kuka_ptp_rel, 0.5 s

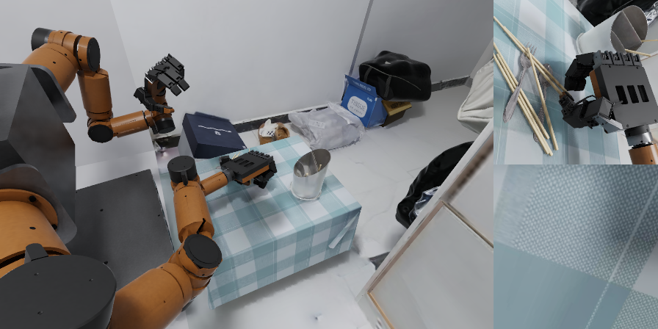R joints 151 -104 17 49 144 69 77, 550 -44 11, 11 -9 -99, -93 34 -14, 24, tips -96 -80 142, -86 -101 144, -63 -119 143, -37 -90 43, -19 -109 35. L joints -81 -101 -108 108 -142 -78 -60, 340 167 305, 29 -82 -50, 59 -26 77, 84, tips -95 67 155, -127 154 152, -103 174 151, -37 90 43, -19 109 35. Camera 223 -673 794, 30 65 -70, 91 -42 0

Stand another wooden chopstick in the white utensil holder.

R: PTP_REL {A1 0.39, A2 0.02, A3 -0.03, A4 -0.93, A5 0.09, A6 -1.66, A7 0.45}
R: GRIP(23.9)
L: GRIP(83.9)
